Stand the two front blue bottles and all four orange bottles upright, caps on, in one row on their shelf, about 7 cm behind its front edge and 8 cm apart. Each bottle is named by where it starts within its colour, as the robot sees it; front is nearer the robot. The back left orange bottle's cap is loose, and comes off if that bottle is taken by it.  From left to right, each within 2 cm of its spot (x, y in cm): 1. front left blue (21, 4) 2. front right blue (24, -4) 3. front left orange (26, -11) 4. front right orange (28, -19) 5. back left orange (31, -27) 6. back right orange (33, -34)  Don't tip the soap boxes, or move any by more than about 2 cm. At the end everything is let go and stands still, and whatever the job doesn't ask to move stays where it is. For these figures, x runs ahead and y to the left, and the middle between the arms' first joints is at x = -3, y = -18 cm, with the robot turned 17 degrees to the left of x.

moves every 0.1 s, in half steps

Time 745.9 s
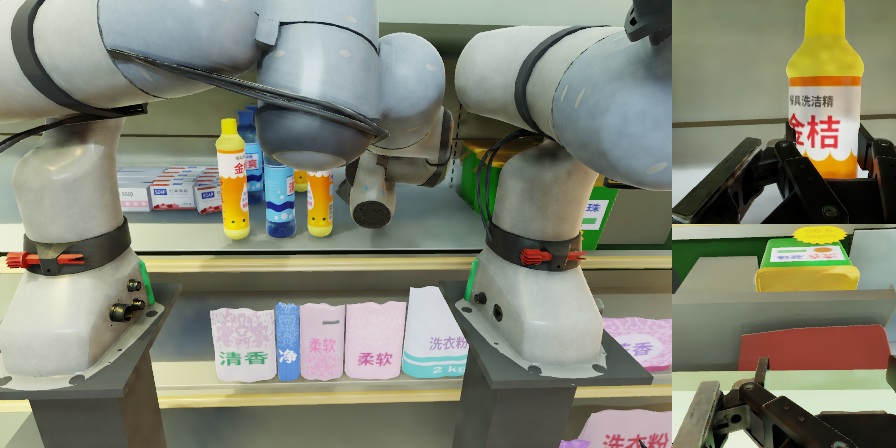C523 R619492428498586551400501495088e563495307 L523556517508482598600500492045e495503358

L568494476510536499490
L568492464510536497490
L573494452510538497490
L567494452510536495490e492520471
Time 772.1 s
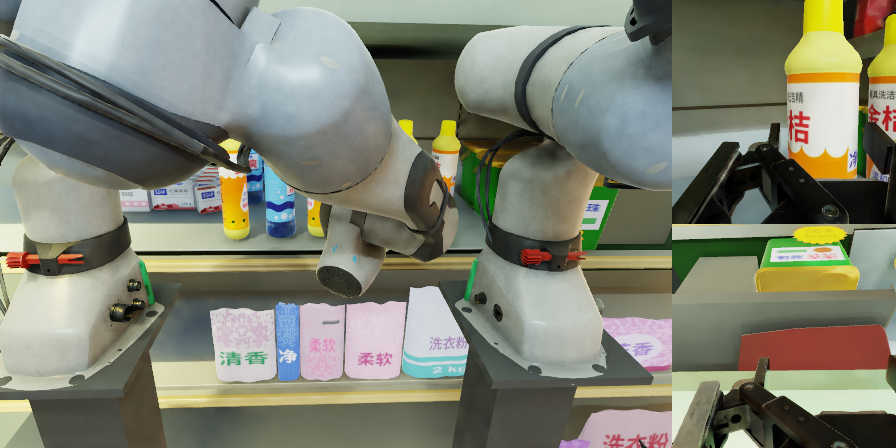C523 R619492428498586551400501495088e563495307 L533558462535477591593500464067e472497320

L486502471
L467502452498496500500
L448502433500494502500
L424500429500490506500
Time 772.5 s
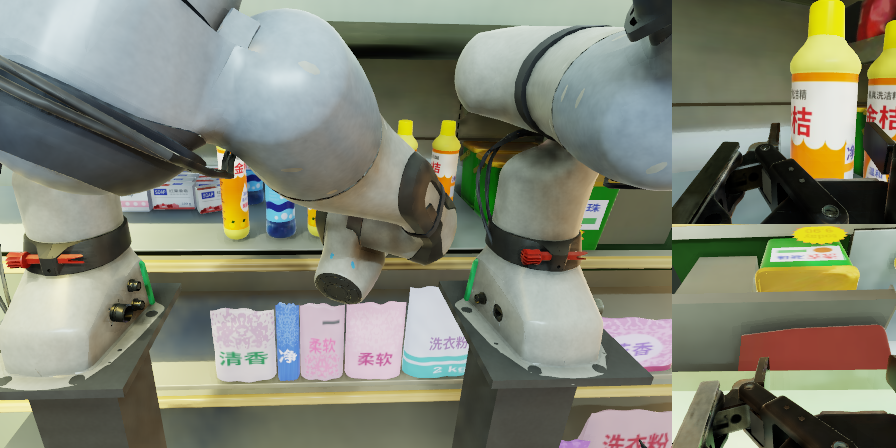C523 R619492428498586551400501495088e563495307 L531558458533476591594497465067e469497317

L408498430500486508500
L419494447500486508500
L409496456498482508505
L400496466496480506505
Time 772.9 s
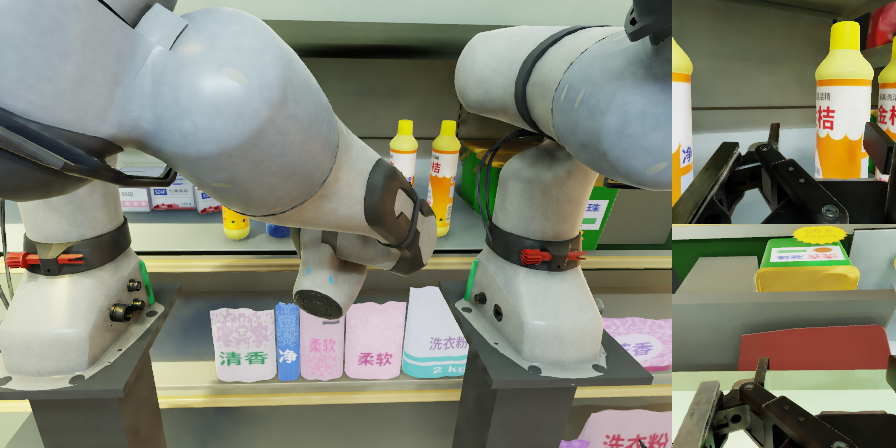C523 R619492428498586551400501495088e563495307 L521557452529474592595498469069e462495312

L392498469494476506505
L386498467494476508500
L384500465494476508500e460412502
L386500465491478509500e460414502
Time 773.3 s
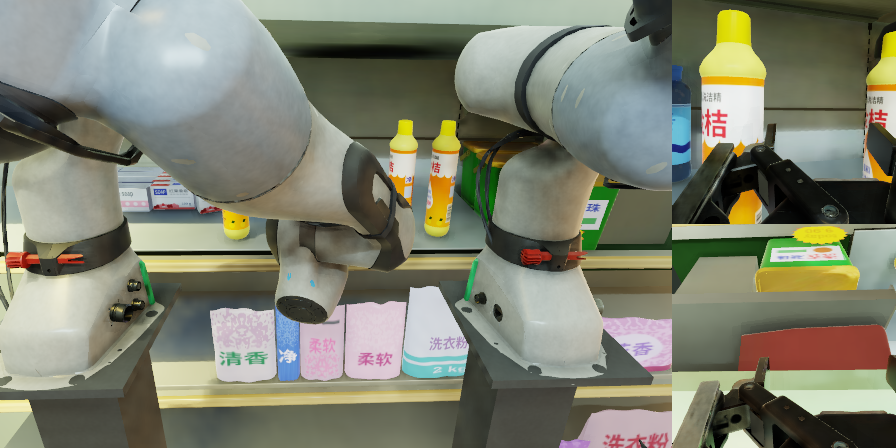C523 R619492428498586551400501495088e563495307 L507557450519474595598496479072e458491311

L384500465493480510500
L386500467493482510500
L392500469493484510500
L420502473493488512500
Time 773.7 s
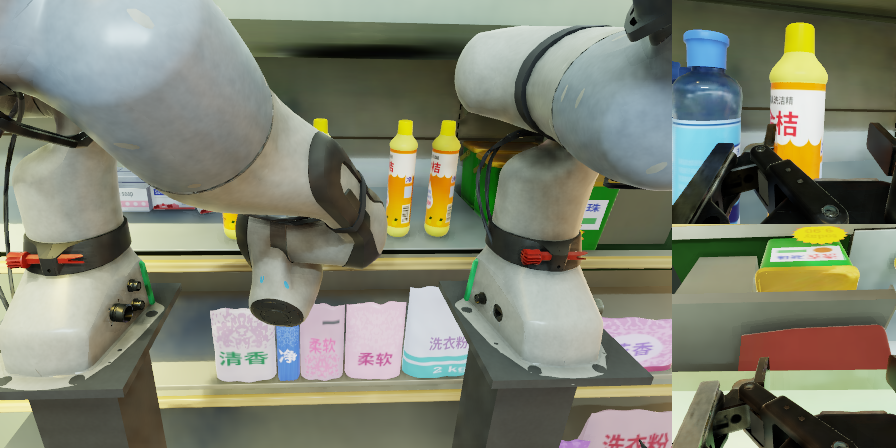C523 R619492428498586551400501495088e563495307 L495556449513474596599496485072e454487309

L430502474493488510500
L435504474493488510500
L437504474493490510500
L441504474493490510500
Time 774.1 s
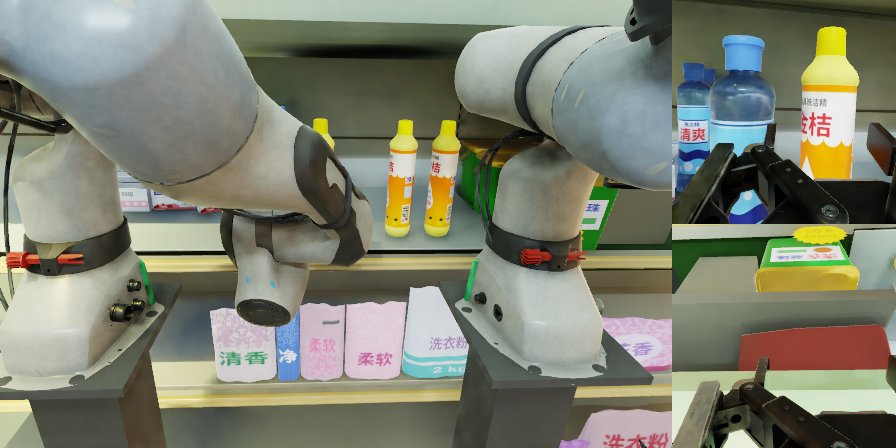C523 R619492428498586551400501495088e563495307 L487556448509474596599495489072e453485309

L449504475493492510500
L455504475493494510500
L459504475493494510500
L459504475493494510500
